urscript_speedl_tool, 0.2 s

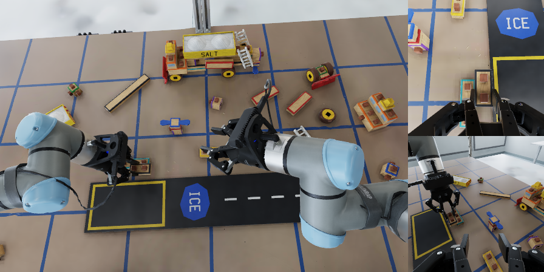R -18 591 243, -73 57 39, 47 0 88, 51. L -253 748 222, 38 93 0, 2 0 -100, 31. Camera 807, -5 92 40, 100 6 0

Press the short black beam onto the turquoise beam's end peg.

speedl(in_tool([0.000, 0.000, 0.000, 0.00, 0.00, 0.00]), a=5) # right
rq_move(108) # right
speedl(in_tool([0.003, -0.010, 0.003, -0.01, 0.01, -0.01]), a=5) # left
rq_move(254) # left
